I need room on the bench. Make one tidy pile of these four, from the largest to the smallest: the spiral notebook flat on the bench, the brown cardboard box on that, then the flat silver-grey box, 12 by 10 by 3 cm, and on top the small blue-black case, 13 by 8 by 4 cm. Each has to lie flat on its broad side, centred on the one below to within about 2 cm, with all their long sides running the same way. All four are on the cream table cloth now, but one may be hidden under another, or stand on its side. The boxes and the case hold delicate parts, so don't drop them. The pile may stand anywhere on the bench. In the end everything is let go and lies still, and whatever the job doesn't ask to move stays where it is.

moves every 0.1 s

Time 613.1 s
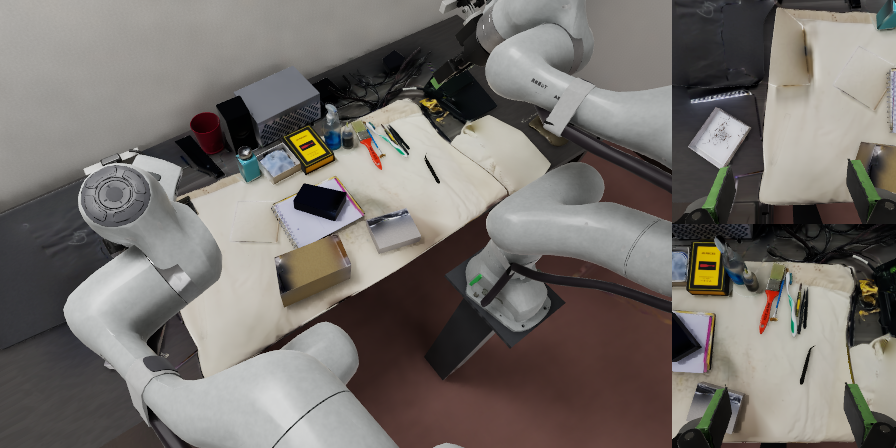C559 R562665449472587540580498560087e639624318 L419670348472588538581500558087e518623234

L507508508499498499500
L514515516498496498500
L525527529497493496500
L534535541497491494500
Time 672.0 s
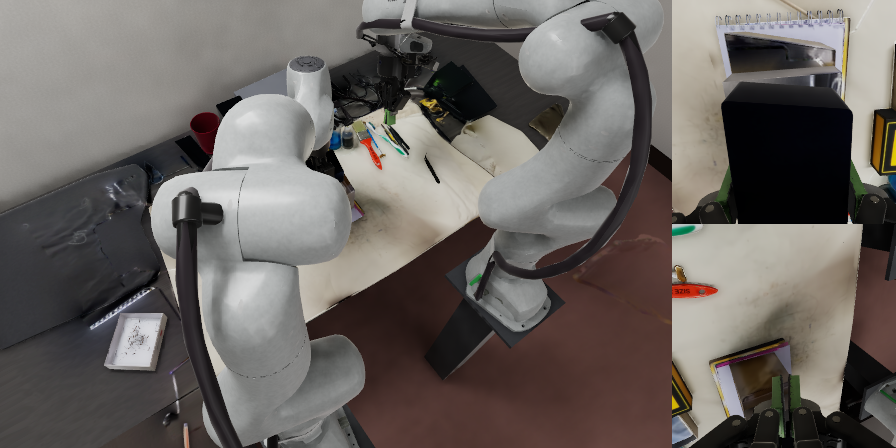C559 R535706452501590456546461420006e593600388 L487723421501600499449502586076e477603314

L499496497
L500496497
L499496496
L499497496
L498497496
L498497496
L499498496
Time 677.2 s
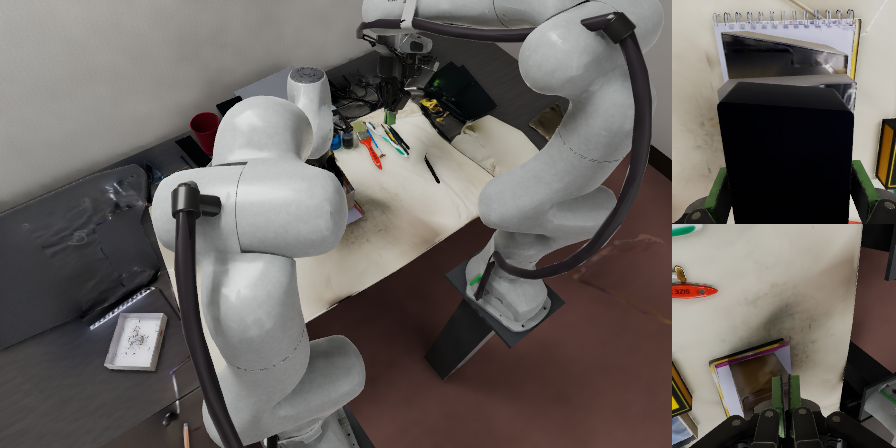C559 R535706452501590456546461420006e593600388 L487729420502600498446502584088e476605317

L499484498
L500474498
L500467497
L502460497
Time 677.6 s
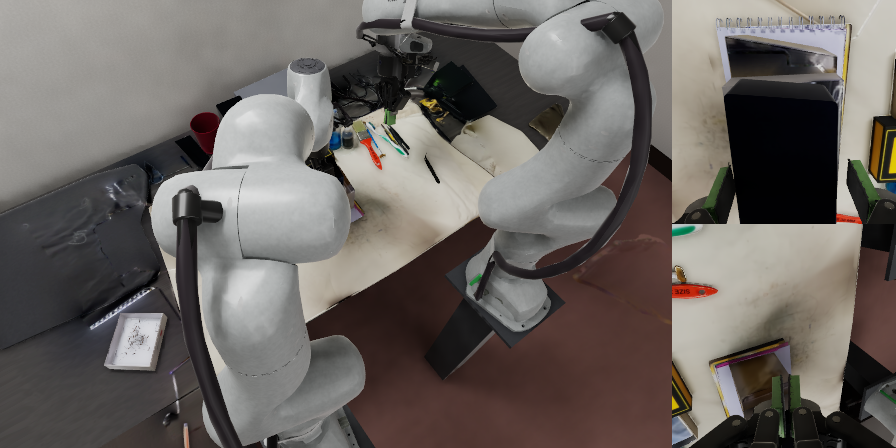C559 R535706452501590456546461420006e593600388 L486723420500600498446501584088e477603314

L503457497
L505459496
L508463496500501496500
L509467496500501496500
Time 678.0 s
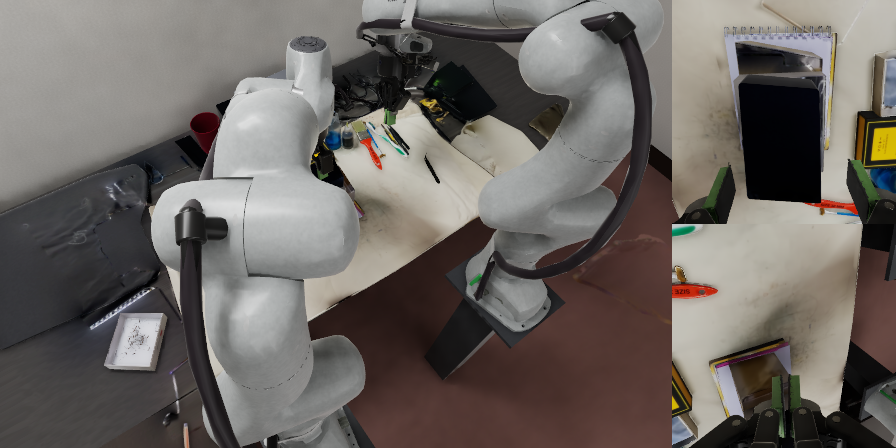C559 R535706452501590456546461420006e593600388 L484711420497600499445500584088e479601309

L509470497500502495500
L510476497500502495500
L510481498500502495500
L509489498500502495500
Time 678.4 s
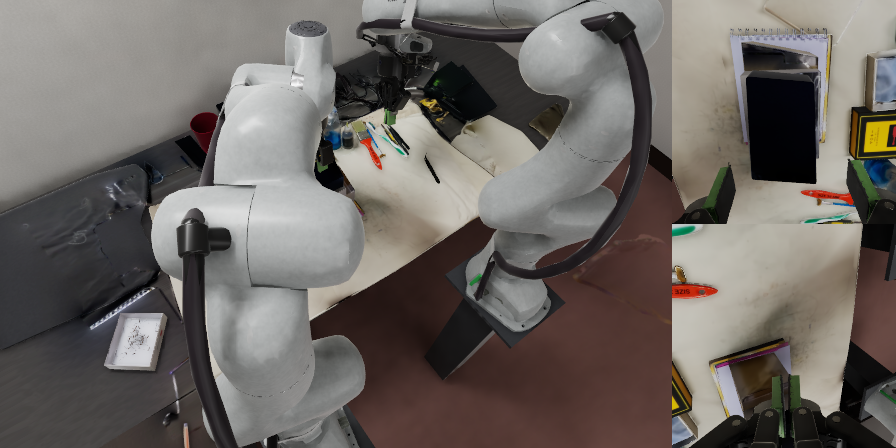C559 R535706452501590456546461420006e593600388 L484704420496600499445499583088e480600306

L510495498500502494500
L510498498500502494500
L510499497500502494500
L509499497500502495500
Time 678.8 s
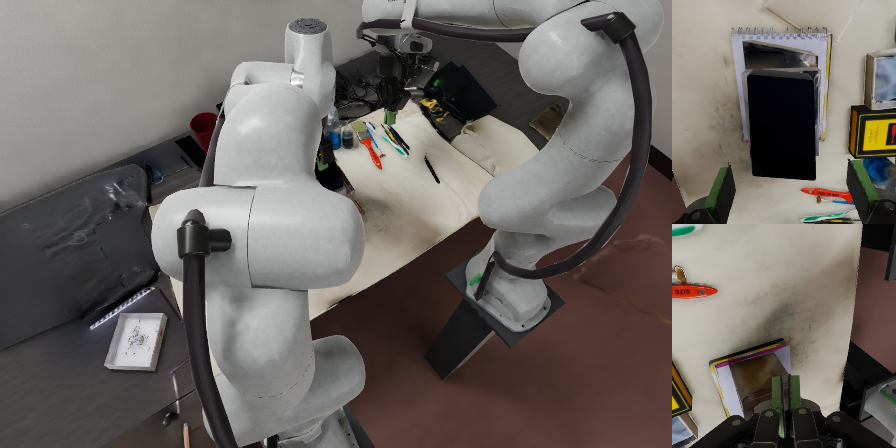C559 R535706452501590456546461420006e593600388 L485703420497600499445500583088e480600306

L509499497500502495500
L507499498500502496500
L504499498500502497500
L501499498
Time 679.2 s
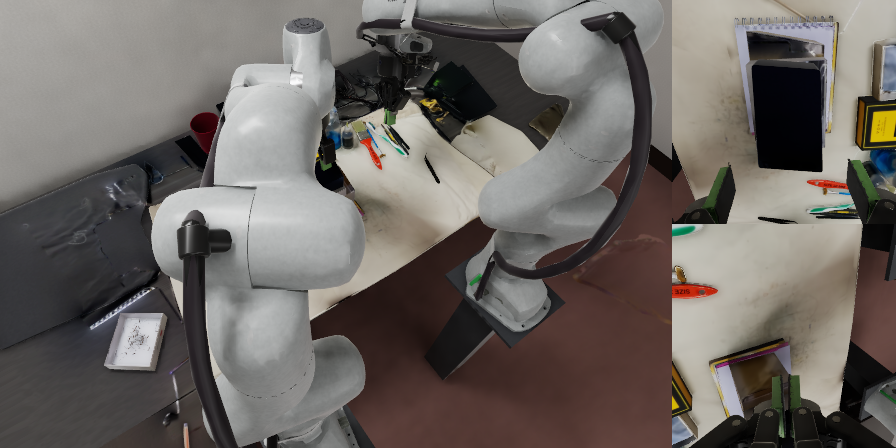C559 R535706452501590456546461420006e593600388 L487703420501600498447502585088e480600306

L499500498
L498500498
L498501498
L499501498
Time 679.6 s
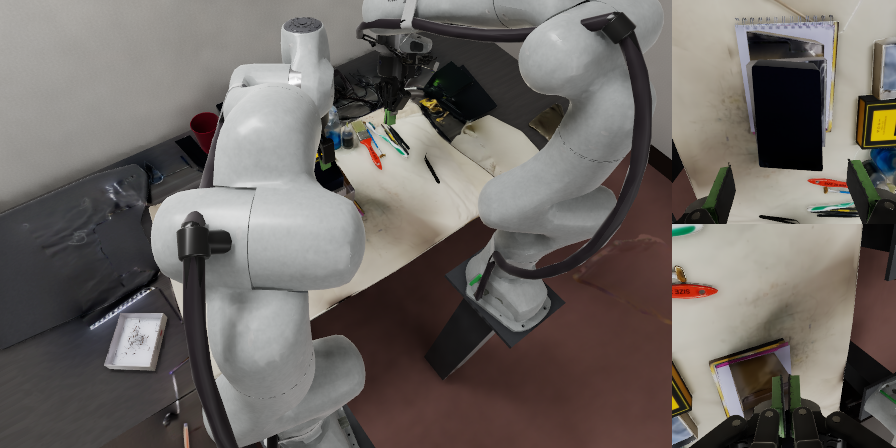C559 R535706452501590456546461420006e593600388 L487703420502600499447502585088e480600306

L500502499
hold
hold
hold
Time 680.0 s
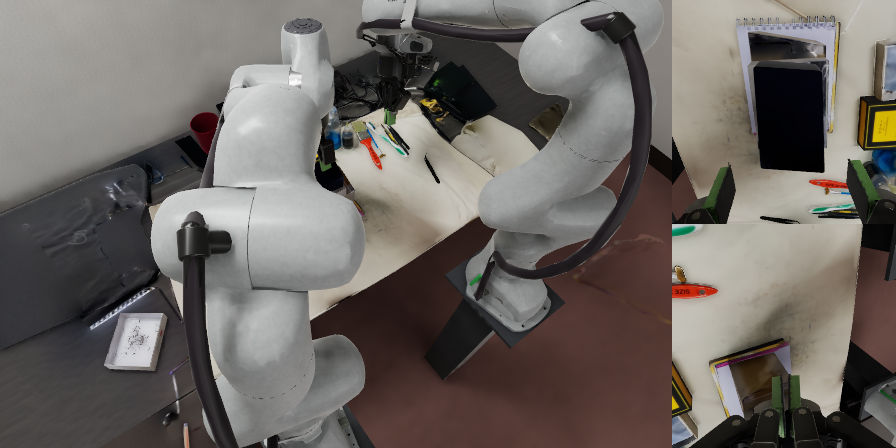C559 R535706452501590456546461420006e593600388 L487703419502600498447503585088e480600306

hold
hold
R500500500500500500540
R500500500500500500540
R500500500500500500540
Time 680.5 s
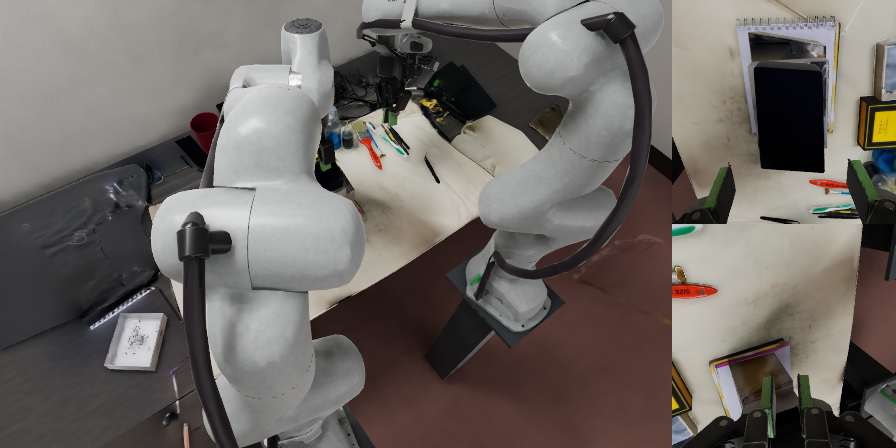C559 R535706452501590456546461420027e593600388 L487703419502600498447503585088e480600306

R500500500500500500540
R500500500500500500540
R500500500500500500540
R500500500500500500529
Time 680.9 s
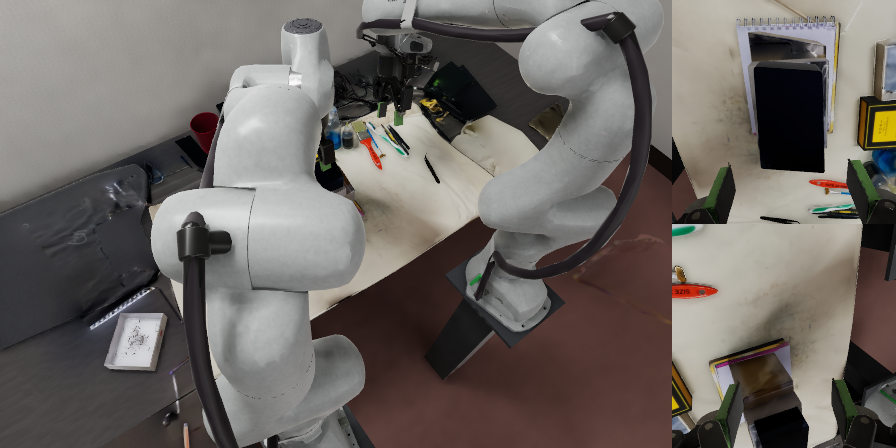C559 R535706452501590456546461420071e593600388 L487703419502600498447503585088e480600306

R500500500500500500516
hold
hold
hold
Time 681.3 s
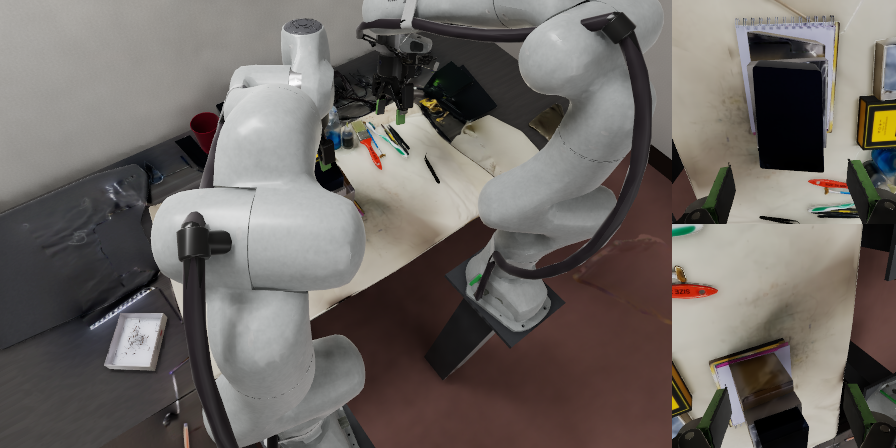C559 R535706452501590456546461420087e593600388 L487703420502600499447502585088e480600306

hold
hold
hold
hold
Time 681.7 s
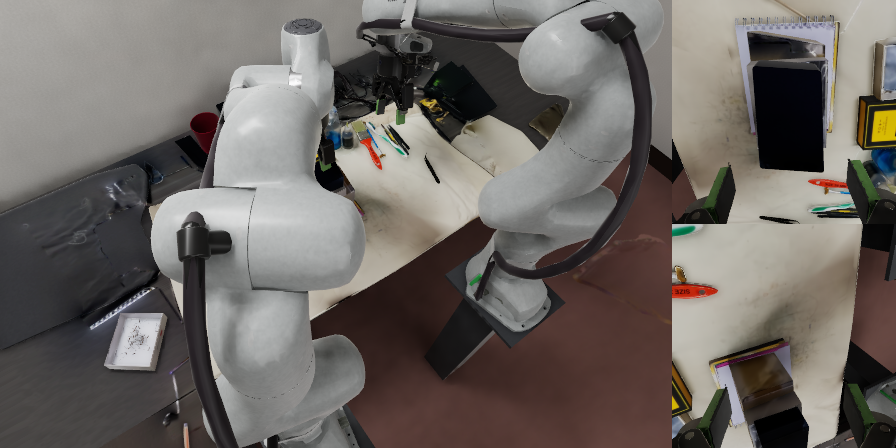C559 R535706452501590456546461420087e593600388 L487703420502600499447502585088e480600306

hold
hold
hold
hold
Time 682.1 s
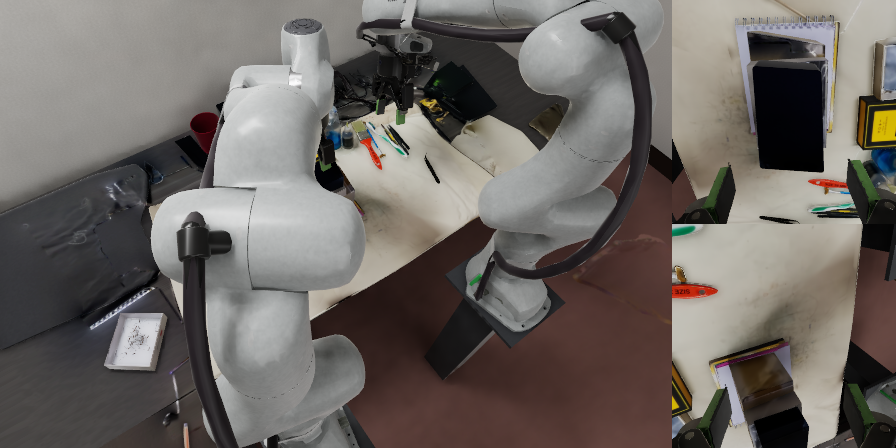C559 R535706452501590456546461420087e593600388 L487703420502600499447502585088e480600306

hold
hold
hold
hold
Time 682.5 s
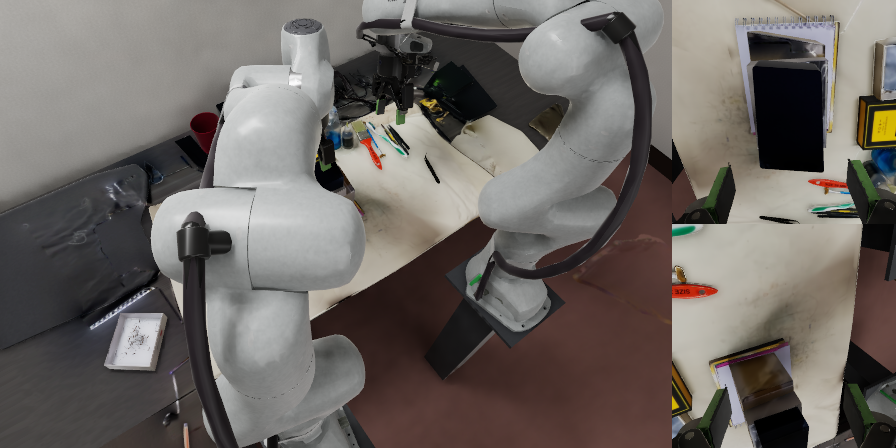C559 R535706452501590456546461420087e593600388 L487703420502600499447502585088e480600306

done
